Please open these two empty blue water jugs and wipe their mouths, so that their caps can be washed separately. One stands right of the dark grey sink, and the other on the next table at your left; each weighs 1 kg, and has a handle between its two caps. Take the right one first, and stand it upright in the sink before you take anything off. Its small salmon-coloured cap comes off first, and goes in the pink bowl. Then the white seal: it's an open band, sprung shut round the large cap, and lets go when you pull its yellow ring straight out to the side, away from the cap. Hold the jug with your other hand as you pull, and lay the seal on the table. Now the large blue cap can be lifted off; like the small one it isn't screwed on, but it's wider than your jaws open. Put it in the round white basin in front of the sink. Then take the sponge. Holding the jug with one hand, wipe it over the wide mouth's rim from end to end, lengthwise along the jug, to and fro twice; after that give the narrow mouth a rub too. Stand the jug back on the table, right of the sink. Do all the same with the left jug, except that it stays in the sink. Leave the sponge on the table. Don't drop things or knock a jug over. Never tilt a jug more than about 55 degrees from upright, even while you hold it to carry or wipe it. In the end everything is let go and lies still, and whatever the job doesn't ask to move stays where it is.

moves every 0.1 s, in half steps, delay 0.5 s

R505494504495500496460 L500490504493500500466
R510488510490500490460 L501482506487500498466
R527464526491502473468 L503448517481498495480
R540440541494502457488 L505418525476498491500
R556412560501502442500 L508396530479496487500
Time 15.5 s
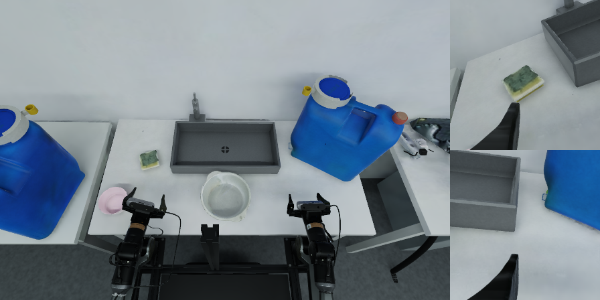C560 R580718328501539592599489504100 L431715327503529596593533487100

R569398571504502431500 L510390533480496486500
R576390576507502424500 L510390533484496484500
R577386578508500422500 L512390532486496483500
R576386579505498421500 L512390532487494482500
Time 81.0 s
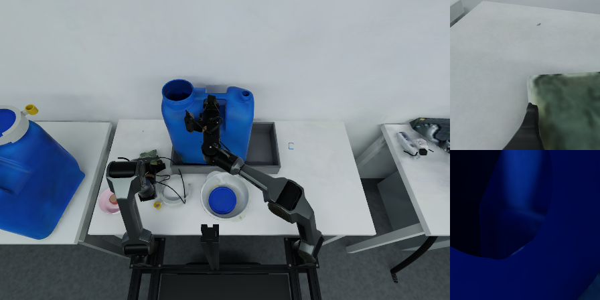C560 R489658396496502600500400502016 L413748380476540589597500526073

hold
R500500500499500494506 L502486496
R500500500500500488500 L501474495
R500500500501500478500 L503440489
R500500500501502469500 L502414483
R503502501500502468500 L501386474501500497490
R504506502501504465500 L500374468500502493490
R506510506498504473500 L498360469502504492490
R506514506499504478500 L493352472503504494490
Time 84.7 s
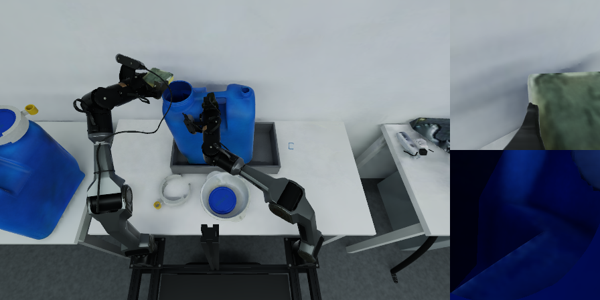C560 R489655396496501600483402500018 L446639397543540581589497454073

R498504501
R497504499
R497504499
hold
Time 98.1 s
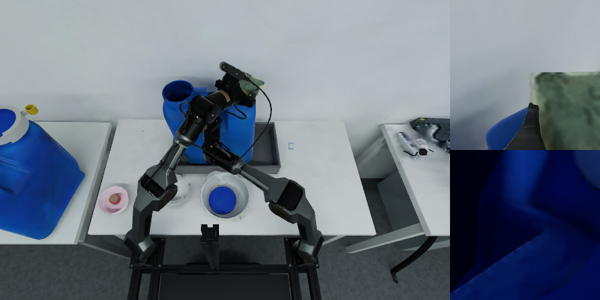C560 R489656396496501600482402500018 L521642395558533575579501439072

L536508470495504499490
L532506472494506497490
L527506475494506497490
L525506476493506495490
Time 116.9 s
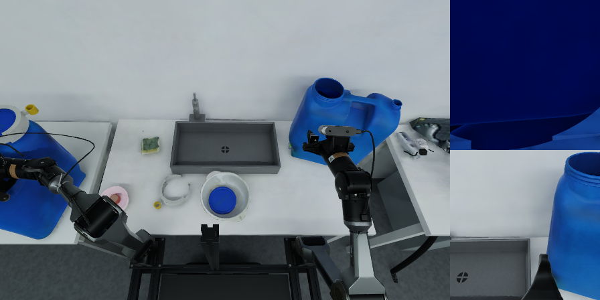C560 R575652356495542591600504504054 L316658324400503507497400501016

L502496499
L502496499
L499496498
L499496498
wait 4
L501484497
L501470497
L502442499
L502414496500498504490
L504378495504498511490
L508354493506498518490
L540370516506510518490
L572400541504522514490
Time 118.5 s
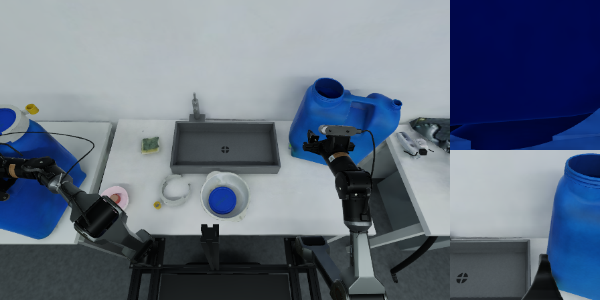C560 R575651356495541591600503504054 L316658325400504508496400502016

L603440570502534508490
L619462586504544507490
L629474594507550505490
L632478597507552505490
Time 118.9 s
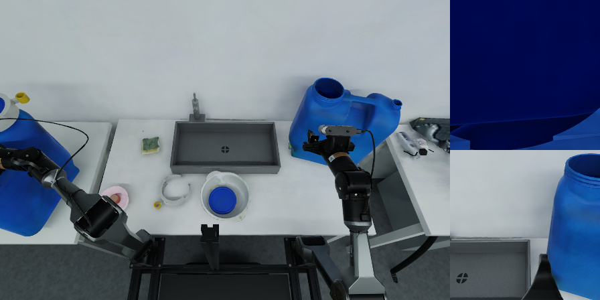C560 R575651356495541591600503504054 L316642326400500508500400502016

L633478598506554506490
L634476596507556505490
L631474598507556505490
L630474601507554505490
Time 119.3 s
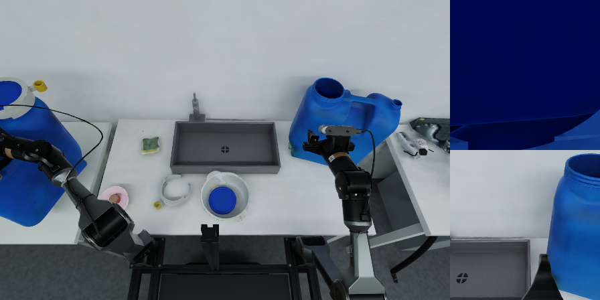C560 R575651356495541591600503504054 L331634335402497522504400502016

L631476602505554504490
L633478601506552503490
L637478594504552502490
L641478587505550501490
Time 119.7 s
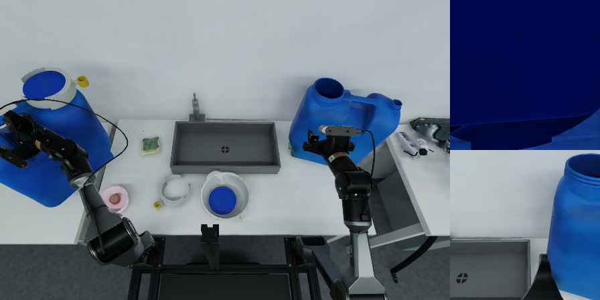C560 R575651356495541591600503504054 L351634350411496546504400500016

L646478577504548502490
L651476570505546501490
L654476559505542501490
L654480550504538500490
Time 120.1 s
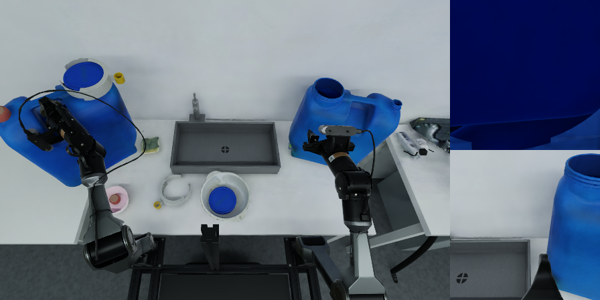C560 R575651356495541591600503504054 L371633367426495568504400498016

L654484538502536499490
L653486529502534499490
L653486520501532502490
L654488515500530500490
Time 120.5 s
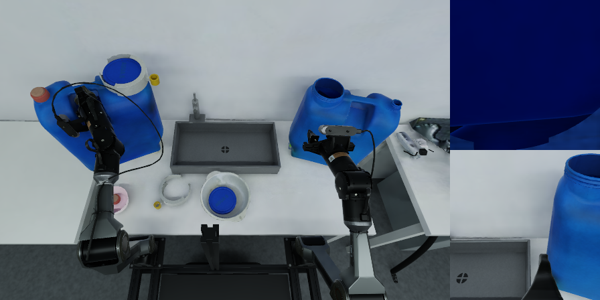C560 R575651356495541591600503504054 L395633379445496584504400498016

L652488519500526500490
L652488523499524503490
L649490527501520502490
L650490528501518502490
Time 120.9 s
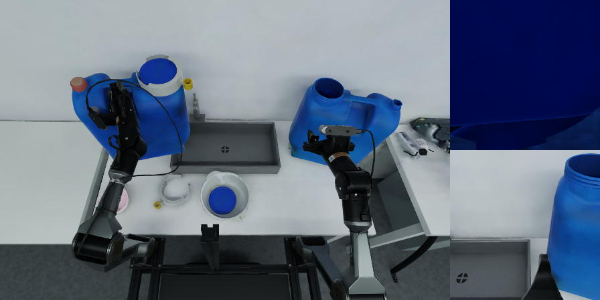C560 R575651356495541591600503504054 L420634385462498593502400498016

L650490528501514502490
L649488527503512501490
L641486525506508499490
L631486523507506496490
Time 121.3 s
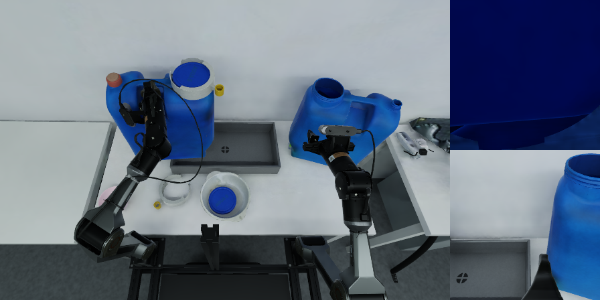C560 R575651356495541591600503504054 L445634388475500597502400501016

L598484517508504498490
L569480511508504498490
L534476506509502499490
L511472503510502501490
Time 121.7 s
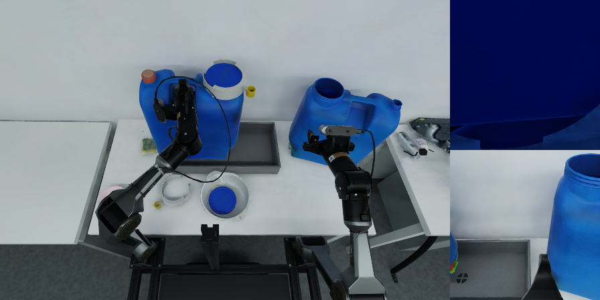C560 R575651356495541591600503504054 L470636392481503598502400504016

L501470502511502503490
L499470503511502503490
L501468502511504503490
L502468503511504503490
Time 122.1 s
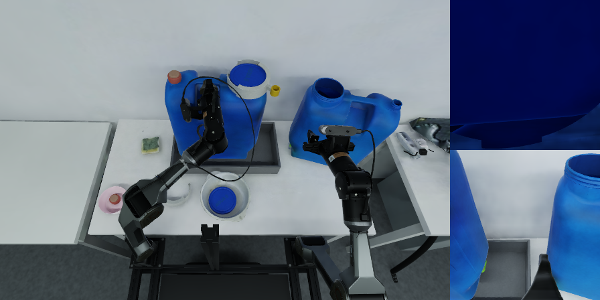C560 R575651356495541591600503504054 L487639394483505598499400504016

L505472504510506501490
L504478502508506502490
L504488502505504501490
L501494502
